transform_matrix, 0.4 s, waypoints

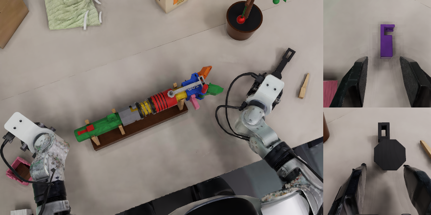R 305 -329 30, 57 -74 -35, -79 -61 0, 43. L 382 314 32, 56 42 -72, 59 -80 -1, 36. Camera 66 65 940, 28 -10 -96, -33 -94 0
right matrix: 0.212 -0.792 0.572 0.305 -0.277 -0.610 -0.742 -0.329 0.937 -0.001 -0.349 0.030; gripper: 0.043
left matrix: 0.583 0.593 0.555 0.382 0.422 -0.805 0.417 0.314 0.694 -0.009 -0.719 0.032; gripper: 0.036

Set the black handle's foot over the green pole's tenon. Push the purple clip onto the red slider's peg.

right matrix: 0.212 -0.797 0.565 0.317 -0.285 -0.604 -0.744 -0.350 0.935 -0.003 -0.355 0.020; gripper: 0.042
left matrix: 0.583 0.593 0.555 0.396 0.424 -0.805 0.414 0.323 0.693 -0.006 -0.721 0.015; gripper: 0.035
